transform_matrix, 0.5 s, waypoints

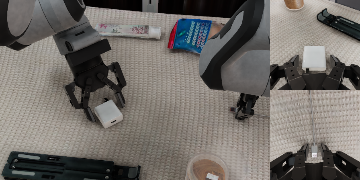R 486 -247 19, 0 4 -100, -99 13 0, 28. L 447 66 19, -58 -44 -69, -61 79 0, 68. Camera -92 -59 868, 58 6 -81, 11 -99 0
right matrix: -0.129 -0.992 0.002 0.486 -0.991 0.129 0.035 -0.247 -0.035 0.003 -0.999 0.019; gripper: 0.028
left matrix: -0.547 -0.608 -0.575 0.447 -0.419 0.794 -0.441 0.066 0.725 0.000 -0.689 0.019; gripper: 0.068

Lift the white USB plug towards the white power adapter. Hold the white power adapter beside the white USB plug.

right matrix: -0.130 -0.992 0.001 0.486 -0.991 0.129 0.036 -0.247 -0.035 0.004 -0.999 0.020; gripper: 0.000
left matrix: -0.549 -0.607 -0.575 0.447 -0.419 0.795 -0.439 0.066 0.723 -0.001 -0.690 0.020; gripper: 0.024
